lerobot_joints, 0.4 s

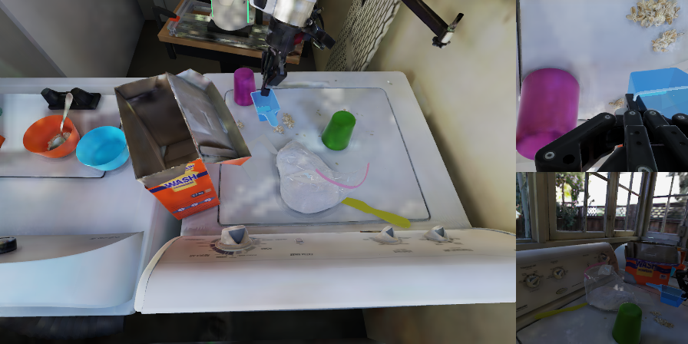R joints -76 -15 109 -142 -21 158 118, 466 242 87, 36 -19 -91, 85 46 24, 2. Camera 943 335 555, -45 -10 -89, -24 97 1
{"j1.pos": -76.0, "j2.pos": -14.8, "j3.pos": 109.2, "j4.pos": -142.3, "j5.pos": -20.8, "j6.pos": 158.0, "j7.pos": 117.7, "grip.pos": 3}

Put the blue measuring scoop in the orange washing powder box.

{"j1.pos": -39.3, "j2.pos": -8.9, "j3.pos": 72.7, "j4.pos": -140.7, "j5.pos": -17.7, "j6.pos": 147.5, "j7.pos": 111.6, "grip.pos": 0}
